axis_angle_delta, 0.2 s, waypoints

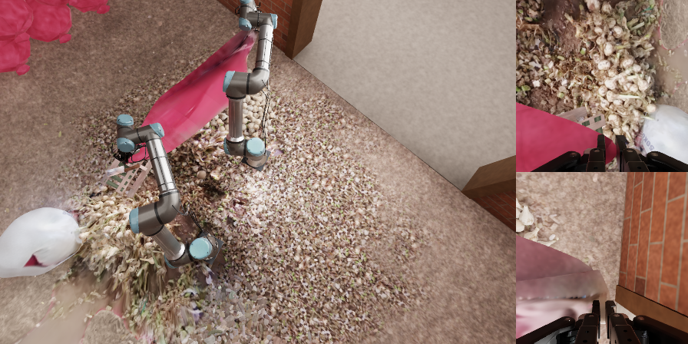R 367 -1085 470, -7 -34 -94, -18 -92 34, 9. L 611 116 474, 11 56 -82, 17 81 57, 15. Camera -276 161 1927, 12 -23 -97, -89 -46 0

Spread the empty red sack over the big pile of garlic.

right position: -0.7 -0.1 -2.0; rotation: 0.97 -0.24 0.01 2.5; gripper: 0.0
left position: -0.7 0.2 -1.9; rotation: -1.00 0.00 0.00 0.9; gripper: 0.0
